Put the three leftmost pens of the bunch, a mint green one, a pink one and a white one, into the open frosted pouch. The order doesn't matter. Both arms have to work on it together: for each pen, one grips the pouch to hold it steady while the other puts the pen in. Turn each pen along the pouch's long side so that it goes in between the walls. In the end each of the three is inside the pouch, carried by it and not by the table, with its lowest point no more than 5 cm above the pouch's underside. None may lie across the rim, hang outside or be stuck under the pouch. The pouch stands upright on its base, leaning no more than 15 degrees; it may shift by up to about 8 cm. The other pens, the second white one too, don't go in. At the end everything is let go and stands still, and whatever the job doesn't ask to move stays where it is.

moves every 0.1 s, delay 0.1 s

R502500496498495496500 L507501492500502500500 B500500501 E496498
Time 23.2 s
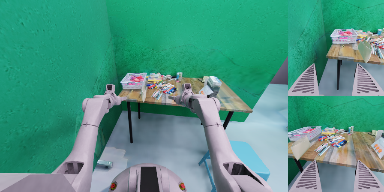C531 R560619439502543590600498499119e552598284 L447621442503544590600498498119e435598284 E500530

R504500491496490493500 L513503485501504500500
R509498487494486489489 L520507477501507500500
R510497486493484487490 L523507473501508500500
R514496486493483486489 L523506471501508500495
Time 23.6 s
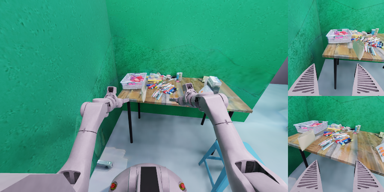C531 R561620434490551586597486519107e565597285 L455622434511542590599497489119e434601278 E500530

R514496486493483486494 L524507471501508499495
R516495486493484485490 L524507471501508500495
R516495486493483486493 L525507471501508500500
R517494486494483486490 L525507471501508500500
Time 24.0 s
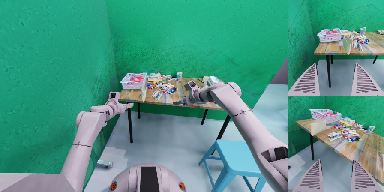C531 R564620427479563575585473546093e586590289 L465623423521541589597497478112e431604268 E500530

R518493488494484486493 L524507470500508500500
R516493488494483486490 L524506470501508500495
R517491489494483486493 L524506471501508500495
R517490490495483486490 L525507471501509499500
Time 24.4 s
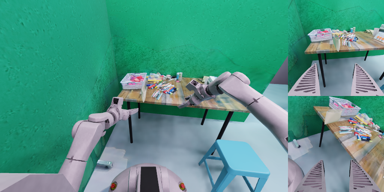C531 R568621419474575561563466569079e601578292 L475625412532539586594497467108e428605258 E500530

R517488491495483486493 L525506471501509499500
R516490490495483486490 L525507470501508500495
R514489491495483487493 L525506470501508500495
R513490490494483487490 L525506471501508500500
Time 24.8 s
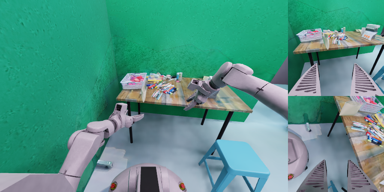C531 R572621412476586546536464586064e607567297 L486627400542538583590497456103e424605250 E500530

R512490490494483487493e508469513 L525506471501508500500
R511490490495483487490e507468513 L525506471501509500500
R513484493496483487493 L525506471501509500500
R512487492495482487490 L525506470501508499493
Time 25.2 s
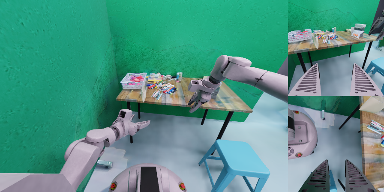C531 R577620406484594531507470595049e610556301 L496629389552536577584498445103e421604243 E500530

R508492489494482488493 L525505470501508499493
R509485492495482488490 L525506470501508500495
R511481495495483488493e501452513 L525505471501508500500
R508479496496482488490 L525505471501508500500
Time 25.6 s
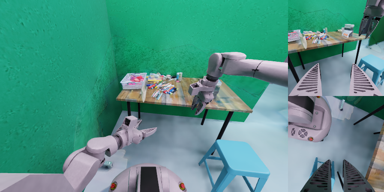C531 R581623397495599514477485596034e610543306 L507631377561534571577497436095e419602238 E500530

R506478499497482488493 L524505471501509500500
R504485496496485490493 L520505476501507500500
R503486498497487492500 L516504481501505500500
R501490499499491495500 L511503486501504500495
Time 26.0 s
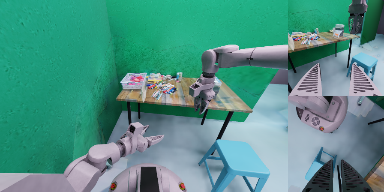C531 R584619395508599508455496589023e608531310 L515633367568533566570498429095e417601235 E500530

R500493500499495497500 L506503491501503500495
R501498499499497498500e497488502 L502503496
R499497501e499491501 L501502498
R498495503
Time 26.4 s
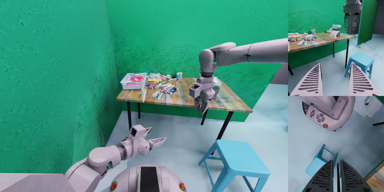C531 R585617394511599507451499587023e607527311 L517633365569532564568498427090e416600235 E500530

R499498501
R499498501
hold
hold
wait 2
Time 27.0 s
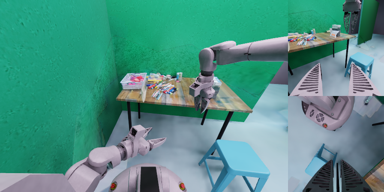C531 R584617395510599508451499587023e607526312 L517633365570533564568499427090e416600235 E500530

B505498504
B509496509
B514494512
B517492514
B519490514
B519490514
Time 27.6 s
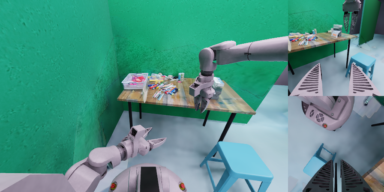C530 R587612396510599508450498587023e610521313 L520628367569533565569499427090e420595235 E500530

B520490515
B520490515
B520490515
B520490515
